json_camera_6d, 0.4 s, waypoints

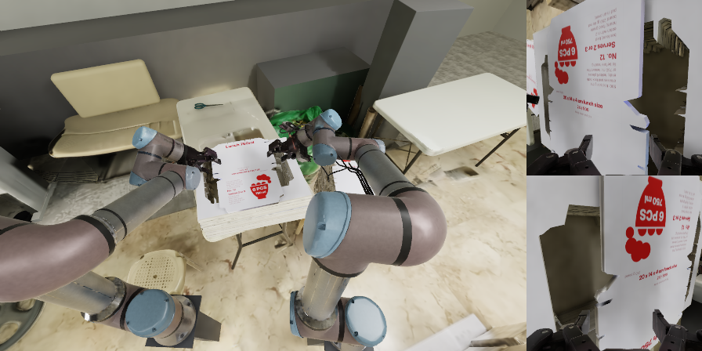R 52 -82 980, -61 35 71, -80 -23 -56, 76. L -212 -38 952, 59 27 76, -76 51 40, 70. Camera 958, -2 -62 -79
{"right": {"position": [0.052, -0.082, 0.980], "rotation": [0.036, 0.907, -0.420, -0.795, -0.228, -0.562], "gripper": 0.076}, "left": {"position": [-0.212, -0.038, 0.952], "rotation": [0.284, 0.813, -0.508, -0.759, 0.515, 0.399], "gripper": 0.070}}

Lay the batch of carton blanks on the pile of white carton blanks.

{"right": {"position": [0.046, -0.083, 0.981], "rotation": [0.033, 0.902, -0.429, -0.789, -0.240, -0.566], "gripper": 0.076}, "left": {"position": [-0.213, -0.038, 0.953], "rotation": [0.283, 0.813, -0.509, -0.760, 0.514, 0.398], "gripper": 0.069}}
